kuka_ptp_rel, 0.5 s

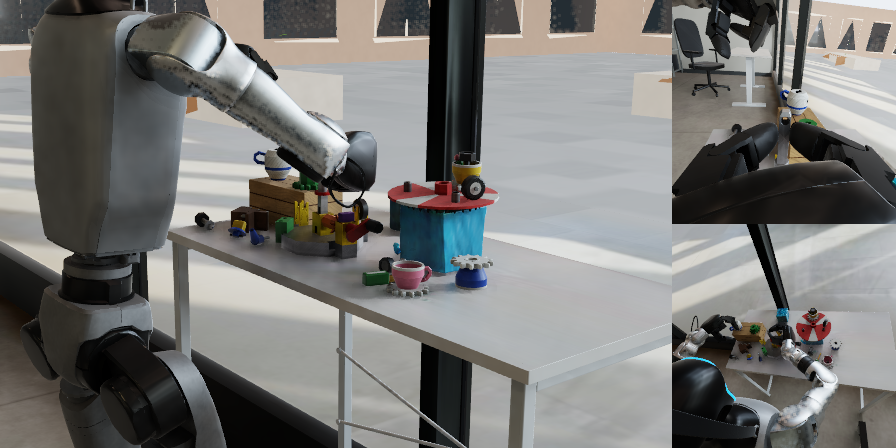R joints -50 -29 61 12 59 9 -43, 367 30 151, 20 98 -1, 98 -19 8, 8, tips -24 73 122, -22 87 115, -53 38 50. L joints -31 72 -24 -4 -11 3 -13, 327 167 209, -6 -60 -80, 85 -45 27, 36, tips 22 60 122, 25 102 125, 50 39 48. Camera -589 -1060 372, 65 72 -22, 74 -67 1

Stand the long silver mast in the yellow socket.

R: PTP_REL {A1 1.17, A2 1.26, A3 0.65, A4 2.88, A5 -1.30, A6 -2.26, A7 1.27}
R: GRIP(0.0)
L: GRIP(43.0)
